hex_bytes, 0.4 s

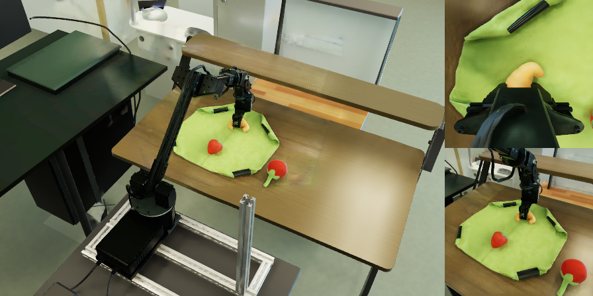R 50 836 985, 0 100 1, -20 1 -98, 31. Camera 858, 0 70 72, 100 0 0

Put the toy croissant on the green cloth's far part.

8086F27167E97FD9B5FFF
